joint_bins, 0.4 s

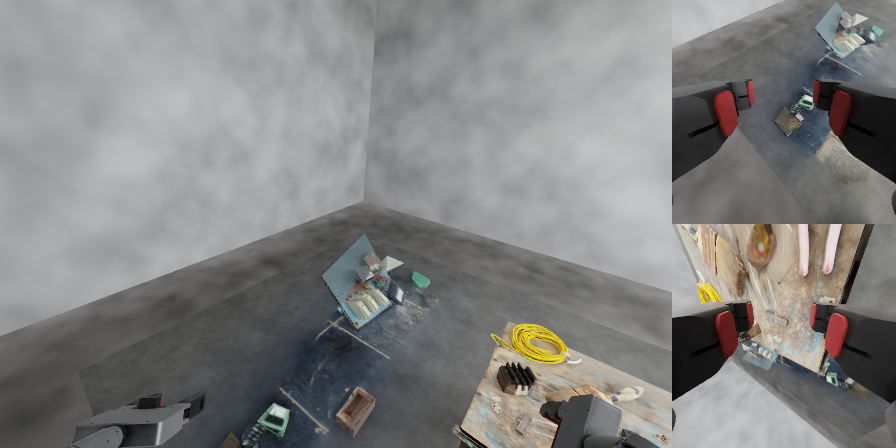R joints 105 -74 59 108 -10 -93 -20, 573 -539 57, 53 -27 -80, -59 56 -58, 106. L joints -82 -95 102 -102 20 50 -19, 702 437 -8, 74 4 -67, 2 -100 -3, 106. Torso joints 542. Base. Camera 121 1 824, 92 -2 -40, 0 -100 3

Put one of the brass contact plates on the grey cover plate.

125 127 126 131 125 127 129 255 128 128 128 128 128 128 128 255 128 128 128 128
